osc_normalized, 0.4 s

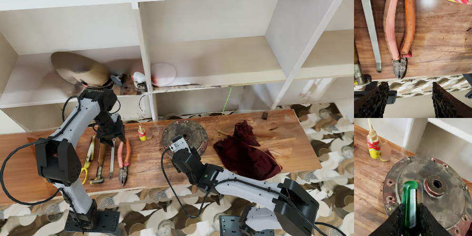R 260 -37 147, 78 31 -54, 49 -84 23, 20. L 284 224 142, -21 -22 -95, 21 -96 17, 52. Camera -128 -43 963, 55 2 -83, 4 -100 -1

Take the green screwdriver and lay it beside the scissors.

[-0.146, 0.309, -0.162, -0.114, -0.001, -0.008, 1.00, -0.011, -0.505, 0.127, -0.105, -0.036, 0.176, -0.16]
